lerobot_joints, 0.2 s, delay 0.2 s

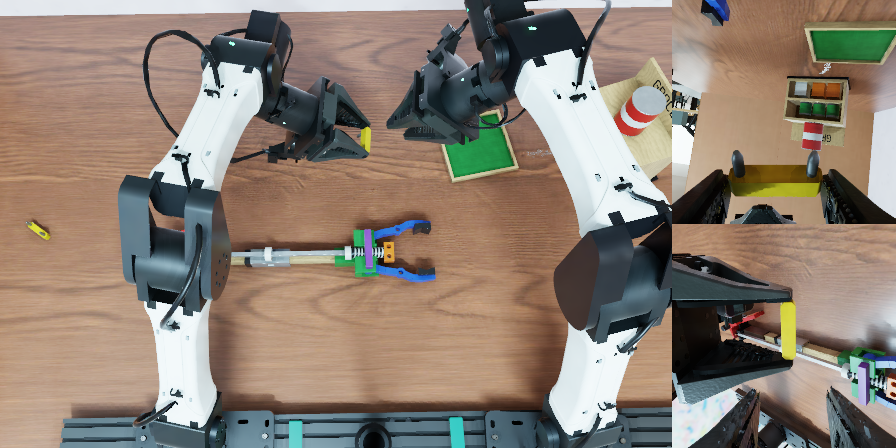R joints 15 118 114 -73 -42 26, 401 -35 221, 0 68 -73, -13 -73 -68, 33. L joints -12 128 111 -68 58 -104, 410 22 174, -12 -83 -54, 99 -6 -12, 41. Camera 22 31 905, 33 3 -94, 0 -100 -4
{"right_j1.pos": 15.3, "right_j2.pos": 118.4, "right_j3.pos": 114.5, "right_j4.pos": -72.7, "right_j5.pos": -42.0, "right_j6.pos": 26.4, "right_grip.pos": 35, "left_j1.pos": -12.4, "left_j2.pos": 128.2, "left_j3.pos": 110.8, "left_j4.pos": -68.0, "left_j5.pos": 58.3, "left_j6.pos": -104.4, "left_grip.pos": 44}

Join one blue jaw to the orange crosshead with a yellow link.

{"right_j1.pos": 16.3, "right_j2.pos": 121.7, "right_j3.pos": 117.5, "right_j4.pos": -74.2, "right_j5.pos": -41.8, "right_j6.pos": 26.4, "right_grip.pos": 34, "left_j1.pos": -13.6, "left_j2.pos": 127.6, "left_j3.pos": 112.0, "left_j4.pos": -68.4, "left_j5.pos": 60.9, "left_j6.pos": -104.4, "left_grip.pos": 0}
